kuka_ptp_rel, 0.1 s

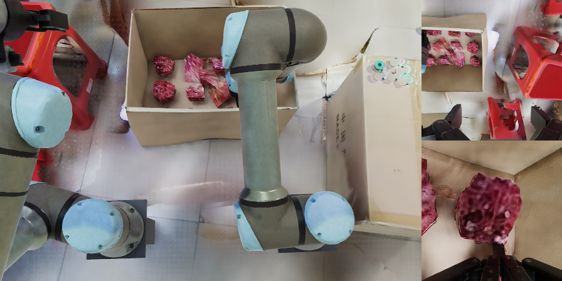R joints 93 -24 98 -137 -99 -89, 461 -148 81, -44 -18 -88, -89 -4 45, 1. L joints 72 -127 112 -103 -82 -16, 368 322 814, 48 0 -88, 0 100 -1, 88. Camera -47 4 1377, 29 -1 -96, -4 -100 0

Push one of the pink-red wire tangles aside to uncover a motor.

R: PTP_REL {A1 0.01, A2 0.59, A3 -0.19, A4 -0.27, A5 0.11, A6 0.04}
R: GRIP(0.4)
